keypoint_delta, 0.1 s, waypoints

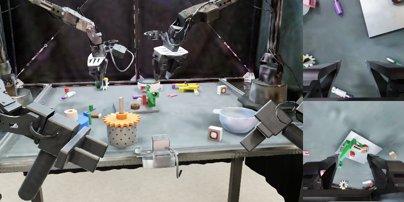R 42 225 1024, -34 91 22, -67 -7 -74, 53. L -199 270 1142, 12 95 28, -6 29 -96, 46. Camera 369, 0 30 95, 100 0 0

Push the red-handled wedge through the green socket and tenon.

R466499526544510484516510503 L481506521441498507453503498
